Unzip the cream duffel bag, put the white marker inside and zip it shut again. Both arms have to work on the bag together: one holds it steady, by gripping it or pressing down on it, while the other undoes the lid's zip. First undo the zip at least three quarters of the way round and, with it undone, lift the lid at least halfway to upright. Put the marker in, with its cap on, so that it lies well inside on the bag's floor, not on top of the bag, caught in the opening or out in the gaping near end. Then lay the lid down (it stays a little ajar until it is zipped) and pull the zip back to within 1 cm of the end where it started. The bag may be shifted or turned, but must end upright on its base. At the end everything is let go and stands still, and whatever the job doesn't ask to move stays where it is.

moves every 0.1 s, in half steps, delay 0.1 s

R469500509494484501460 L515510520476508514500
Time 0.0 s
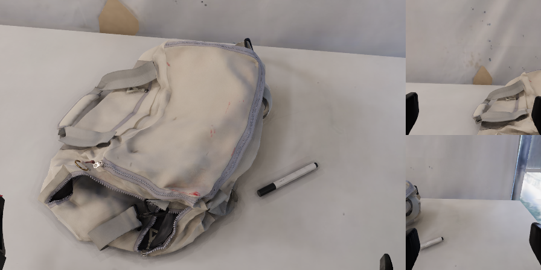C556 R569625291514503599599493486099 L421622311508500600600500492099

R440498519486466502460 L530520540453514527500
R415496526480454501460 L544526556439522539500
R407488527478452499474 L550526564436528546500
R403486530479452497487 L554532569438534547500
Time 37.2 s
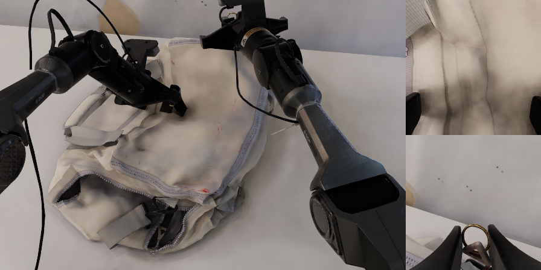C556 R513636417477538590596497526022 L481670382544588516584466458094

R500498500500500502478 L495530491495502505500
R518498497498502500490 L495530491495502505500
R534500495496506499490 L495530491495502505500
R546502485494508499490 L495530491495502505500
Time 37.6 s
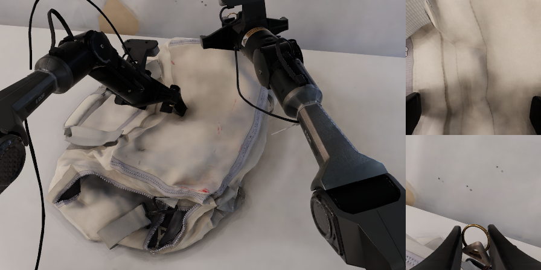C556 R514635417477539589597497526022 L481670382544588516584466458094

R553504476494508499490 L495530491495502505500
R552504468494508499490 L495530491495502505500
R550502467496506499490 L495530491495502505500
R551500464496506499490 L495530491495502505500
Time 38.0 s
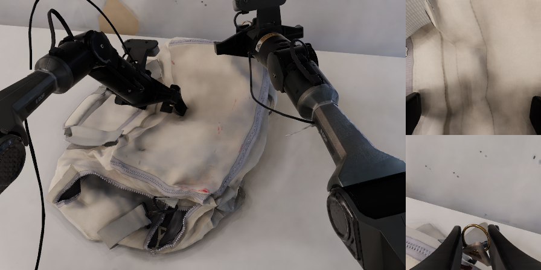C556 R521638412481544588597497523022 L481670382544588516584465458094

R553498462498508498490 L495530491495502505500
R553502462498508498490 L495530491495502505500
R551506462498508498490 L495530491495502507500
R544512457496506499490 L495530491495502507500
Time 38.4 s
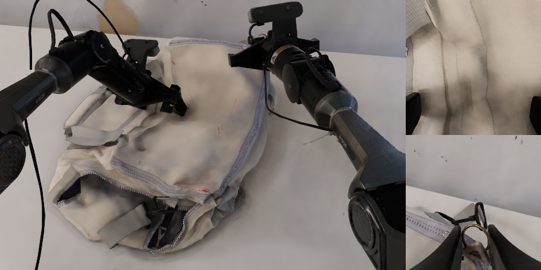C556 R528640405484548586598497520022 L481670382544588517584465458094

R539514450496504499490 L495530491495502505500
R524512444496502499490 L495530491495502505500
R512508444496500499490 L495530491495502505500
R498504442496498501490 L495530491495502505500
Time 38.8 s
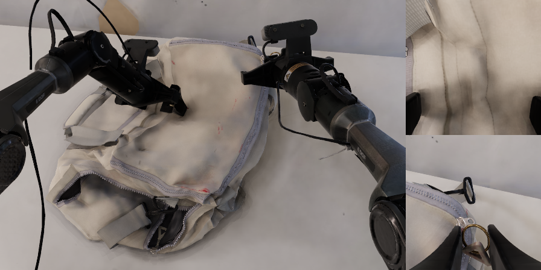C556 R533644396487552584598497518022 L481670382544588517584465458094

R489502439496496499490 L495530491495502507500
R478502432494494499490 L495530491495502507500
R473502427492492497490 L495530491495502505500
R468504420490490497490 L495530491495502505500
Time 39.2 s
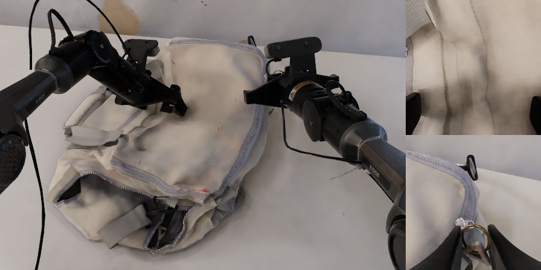C556 R533645385486556582598497519022 L481670382544588517584465458094

R465508414490488497490 L495530491495502505500
R465512410487488496490 L495530491495502505500
R467514410485488496490 L495530491495502507500
R466514404485486496490 L495530491495502507500
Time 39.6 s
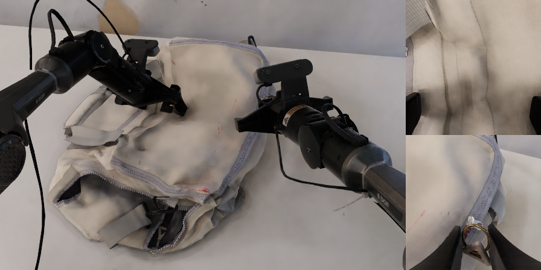C556 R527647371482561577597497525022 L481670382544588517584465458094

R465516398483486494490 L495530491495502505500
R455518397485482496490 L495530491495502505500
R445522399487480496490 L493530491495502505500
R444524407493478497490 L493530491495502507500
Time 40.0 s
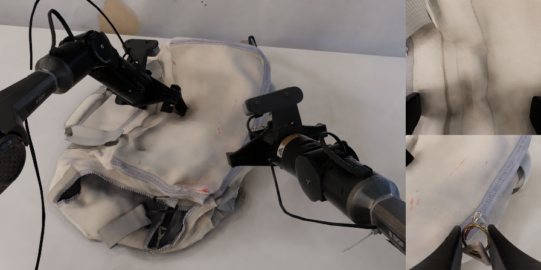C556 R521650355477568570594497533022 L481670382545588517584465458094

R445524411496478499490 L493530491495502507500
R452512430500480500490 L493530491495502505500
R458502445502484500490 L493530491495502505500
R469496464502488500490 L493530491495502505500
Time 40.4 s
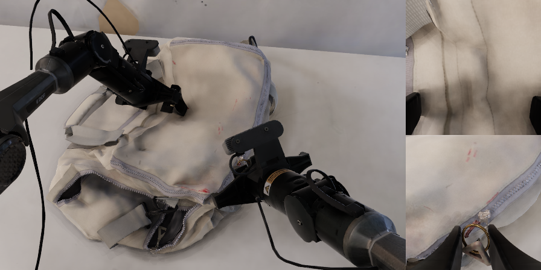C556 R513654341471570565590497543022 L481670382545588517584465458094

R478494475502492500490 L493530491495502507500
R486496488 L493530491495502507500
R491498493 L493530491495502507500
R493498497 L493530491495502505500
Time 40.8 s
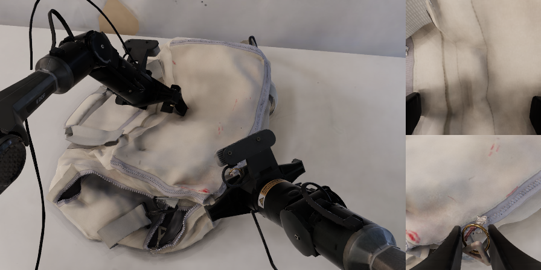C556 R510653338468570564588497547022 L481670382545588517584465458094

R495498497 L493528491495502505500
R495498497 L493528491495502505500
R495500497 L493530491495502507500
R496500499 L493530491495502507500
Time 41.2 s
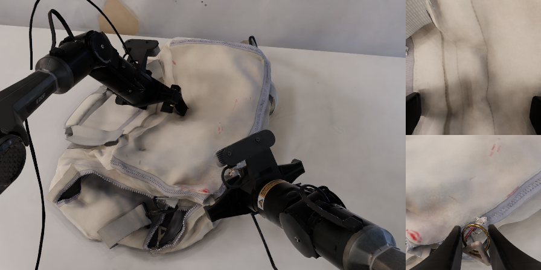C556 R510653338468570564588497547022 L481670382545588517584465458094

L493530491495502505500
L493530491495502505500
L493530491495502505500
L493530491495502507500
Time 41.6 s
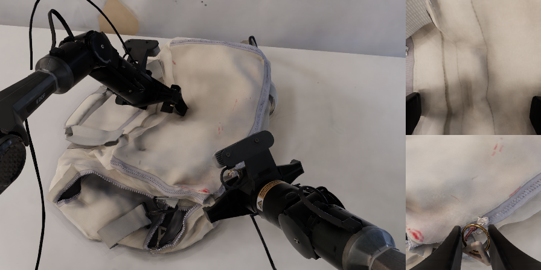C556 R509653337468570564588496547022 L481670382545588517584465458094

L493530491495502507500
L493530491495502507500
R487496480500494500490 L493530491495502505500
R472492462500488500490 L493530491495502505500
R458488447500482500490 L493530491495502505500
R450484445500480500490 L493530491495502507500
R443484452498480500490 L493530491495502507500
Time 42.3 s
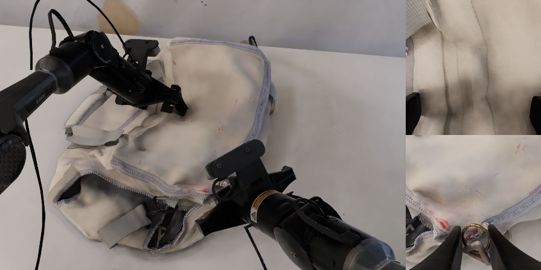C556 R504651331463569562584496553022 L481670382545588517584465458094

R436484461498480500490 L493530491495502507500
R427490484498482500490 L493530491495502505500
R416490504500482502490 L493530491495502505500
R426498519500488502490 L493530491495502505500
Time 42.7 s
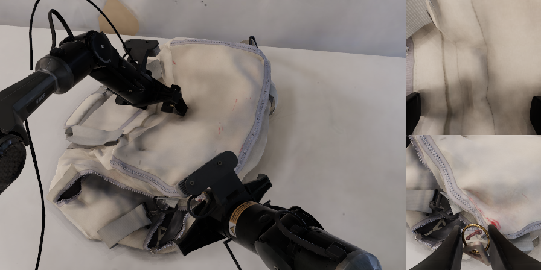C556 R493650326457570557578497562022 L481670382545588517584465458094

R439502525502492502490 L493530491495502507500
R439500523507492507490 L493530491495502507500
R432496518514490512490 L493530491495502507500
R411488525521488519490 L493530491495502505500
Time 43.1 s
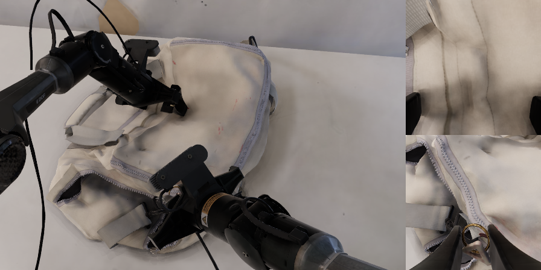C556 R483651328453568556575497566022 L481670382545588517584465458094

R392480536526486525490 L493530491495502505500
R397468545526490529490 L493530491495502505500
R412460547526494529490 L493530491495502507500
R409458543524492527490 L493530491495502507500
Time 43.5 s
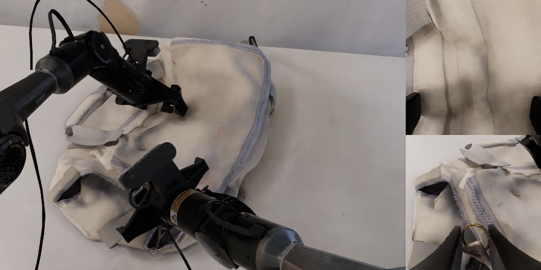C556 R469649333442555560571498570022 L481670382545588517584465458094

R400460539524490525490 L493530491495502507500
R398472539517492518490 L493530491495502505500
R403482540512492512490 L493530491495502505500
R420490534507494507490 L493530491495502505500
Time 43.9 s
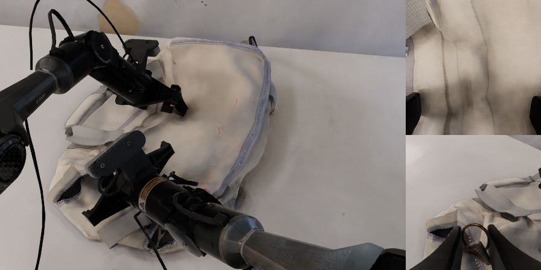C556 R454644339434541563568498573022 L481670382545588517584465458094

R437496527 L493530491495502507500
R458500516 L493530491495502507500
R471502510 L493530491495502507500
R478492503 L493530491495502505500
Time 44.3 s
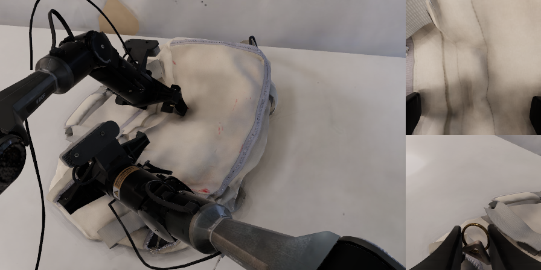C556 R446645343432540562567498574022 L481670382545588517584465458094

R482486501 L493530491495502505500
R486486498 L493530491495502505500
R486486498 L493530491495502507500
R486486498 L493530491495502507500
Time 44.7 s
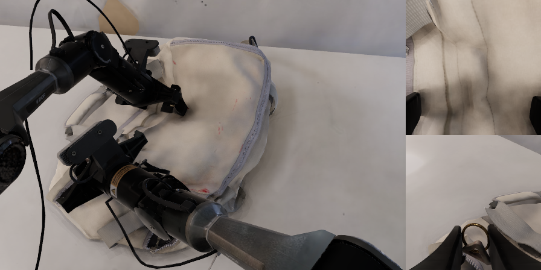C556 R445645344433540562567498574022 L481670382545588517584465458094

R486486498 L492530489493502505500
R488490498502498502528 L492530489493502505500
R492492497502498502528 L492530489493502505500
R493494497500498502522 L492530489493502507500
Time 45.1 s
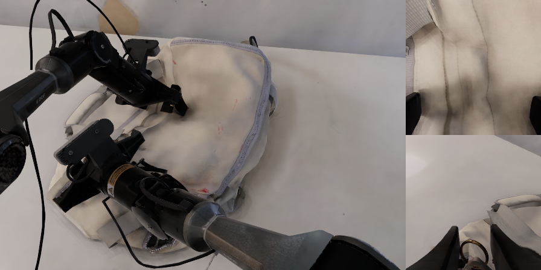C556 R443644344432539562566498575036 L481670382545588517584466458094

R507504503 L492530489493502507500
R511510508 L492530489493502505500
R514508510 L492530489493502505500
R513508508 L492530489493502505500
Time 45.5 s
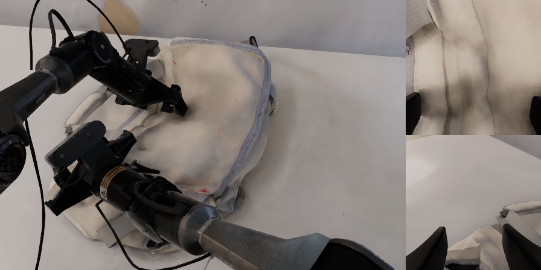C556 R441642342430538561565498576049 L481670382545588517584466458094

R511508506 L486502488493502505500
R506508501 L480476485493502505500
R524498482 L475452481493502505500
R541486464497500496500 L471428482495502505500
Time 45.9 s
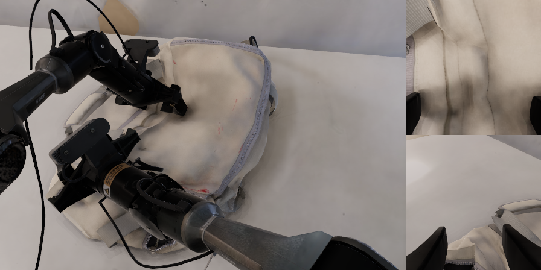C556 R443643343431538561566498575049 L481670382544588516584465459094

R554472454 L470404486
R556458452 L473382494
R556456452 L478396503508498499500
R556458452 L481422507508498499500
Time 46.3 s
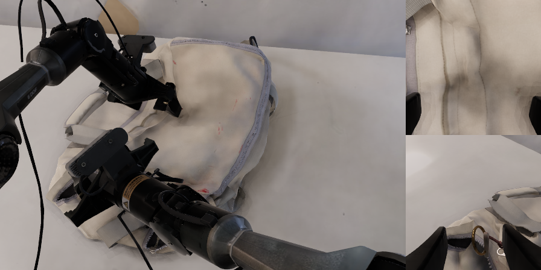C556 R452640335432541561566498575049 L478664378542590510584466458094

R536470469 L485446506508498499500
R516480486 L487454506506498499500
R504490497 L489454506506498499500
R500494500 L489454506506498499500
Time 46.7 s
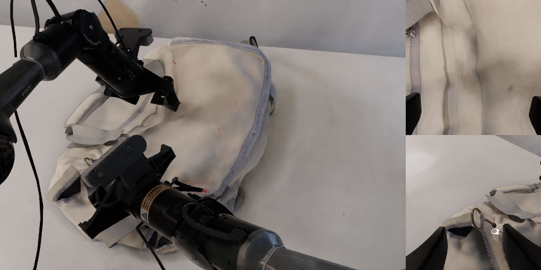C556 R457636330432541561566498575049 L478661378542590511584466458094

R500492500 L491460505506498499500
R498492500 L495474505
R498492500 L498488502
R500496500
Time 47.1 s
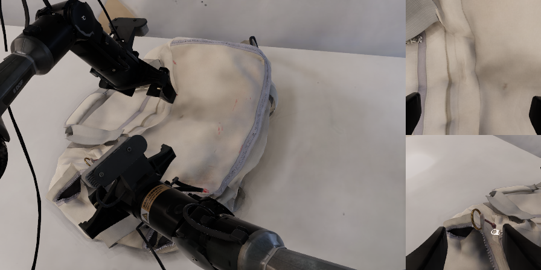C556 R457635330431540561566498575049 L477655379542590513584467458094

hold
hold
hold
hold
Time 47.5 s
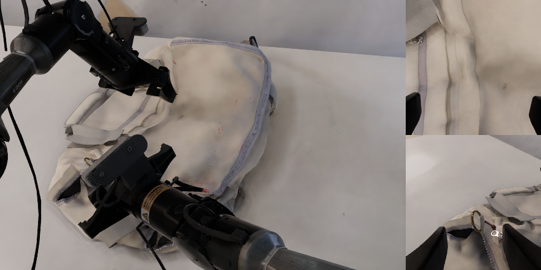C556 R457635330431539561566498575049 L476655379542590513584467458094

hold
hold
hold
hold
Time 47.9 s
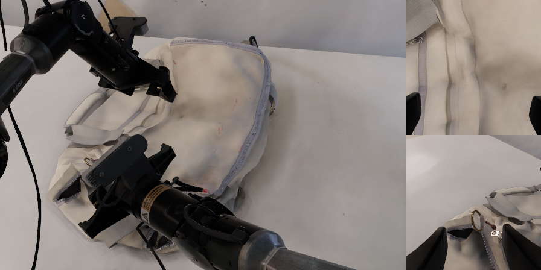C556 R457635330431539561566498575049 L476655379542590513584467458094

hold
hold
hold
hold
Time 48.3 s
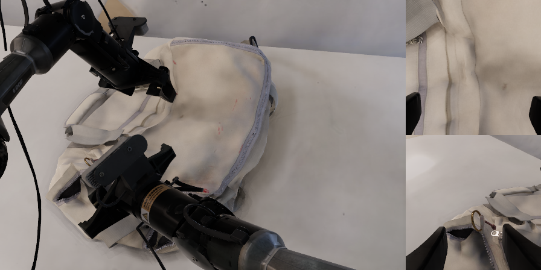C556 R457635330431539561566498575049 L476655379542590513584467458094

hold
hold
hold
hold
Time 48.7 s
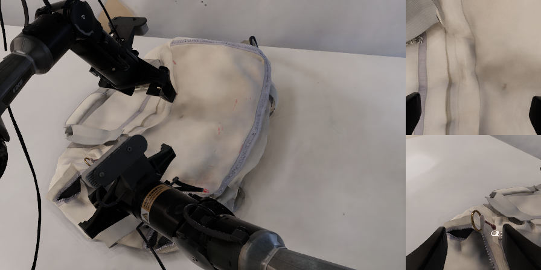C556 R457635330431539561566498575049 L476655379542590513584467458094

done
